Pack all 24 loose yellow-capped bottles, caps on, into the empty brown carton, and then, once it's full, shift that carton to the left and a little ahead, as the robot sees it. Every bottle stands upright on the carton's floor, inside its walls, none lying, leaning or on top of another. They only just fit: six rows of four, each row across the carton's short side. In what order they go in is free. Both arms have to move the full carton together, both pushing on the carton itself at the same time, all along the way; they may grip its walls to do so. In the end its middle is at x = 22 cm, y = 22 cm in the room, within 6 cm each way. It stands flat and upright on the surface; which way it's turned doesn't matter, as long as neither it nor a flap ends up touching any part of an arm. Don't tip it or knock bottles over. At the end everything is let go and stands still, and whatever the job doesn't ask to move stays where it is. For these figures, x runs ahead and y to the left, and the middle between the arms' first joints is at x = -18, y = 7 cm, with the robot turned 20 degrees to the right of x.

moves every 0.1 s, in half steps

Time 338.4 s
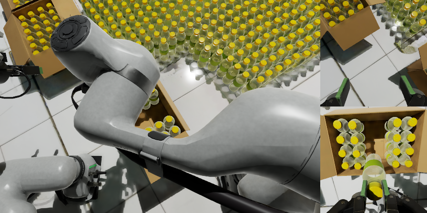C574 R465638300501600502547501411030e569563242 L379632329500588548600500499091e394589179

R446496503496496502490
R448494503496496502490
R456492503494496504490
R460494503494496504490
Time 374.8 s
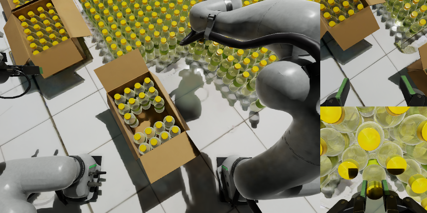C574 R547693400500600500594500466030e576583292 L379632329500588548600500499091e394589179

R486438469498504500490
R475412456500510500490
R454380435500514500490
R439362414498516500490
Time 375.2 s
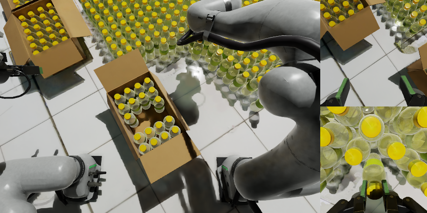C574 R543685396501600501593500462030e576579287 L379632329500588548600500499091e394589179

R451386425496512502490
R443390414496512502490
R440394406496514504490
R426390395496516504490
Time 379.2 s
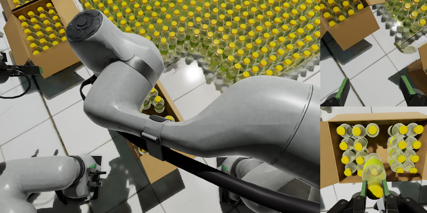C574 R468643307502600501548500412030e569563244 L379632329500588548600500499091e394589179

R480480495
R482478495
R482476495
R482476495
R484476495
R484476495
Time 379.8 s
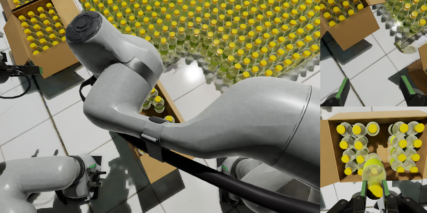C574 R467643306501600501548501412030e569563244 L379632329500588548600500499091e394589179

R488478497
R494486500
R502492502
R506498500
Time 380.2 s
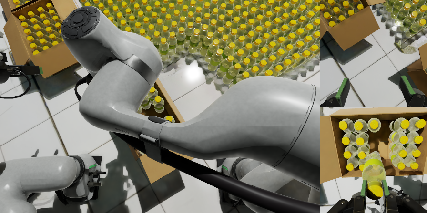C574 R465640306499600501547501412030e569563244 L379632329500588548600500499091e394589179

R506502500
R504502498
hold
hold
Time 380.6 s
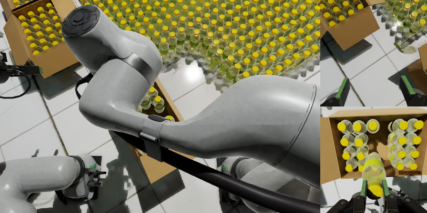C574 R466640306500600500547500412030e569563245 L379632329500588548600500499091e394589179

hold
hold
hold
hold
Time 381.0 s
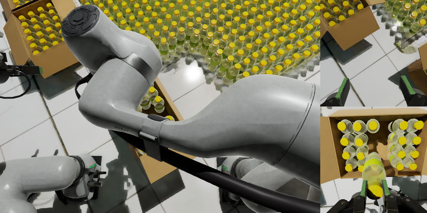C574 R466641306500600500548500412030e569563245 L379632329500588548600500499091e394589179

R504514500
R506526500
R506548500
R504566500
R502586502
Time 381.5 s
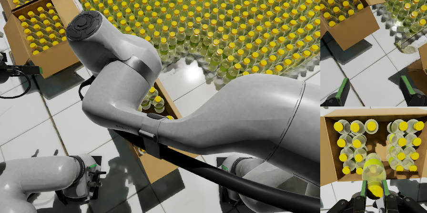C574 R466646306501600498548498412030e568564246 L379632329500588548600500499091e394589179

R500598502
R500604502
R502606502
R502606502506500500490
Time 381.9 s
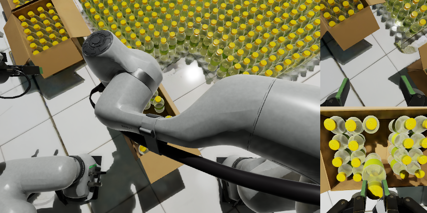C574 R466660305500600496548497412030e566564249 L379632329500588548600500499091e394589179

R504606502508500501490
R502606502508500501490
R500604500508502501490
R498576500508502501490
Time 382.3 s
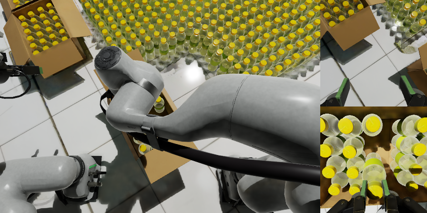C574 R467674306501600496549496413030e564566253 L379632329500588548600500499091e394589179

R496568498508504503490
R496560498510504503490
R498554496510504503490
R498550496510502501490
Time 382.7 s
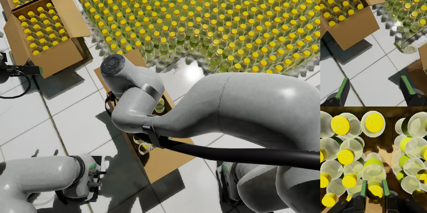C574 R467682306501600496549496413030e562567257 L379632329500588548600500499091e394589179

R498546496508502501490
R496540496508502501490
R496532498508502503490
R498530498510502503490
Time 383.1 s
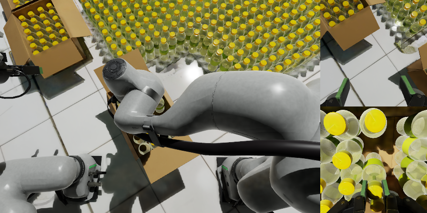C574 R466687306501600496549496413030e560568259 L379632329500588548600500499091e394589179

R498528498510504503490
R498528498510504501490
R498526498510502501490
R498524498508502501490
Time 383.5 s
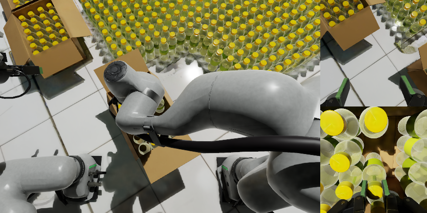C574 R466690306501600496549496413030e560569260 L379632329500588548600500499091e394589179

R500520498508502503490
R500514498508502503490
R500512498510502503490
R500510498510502503490
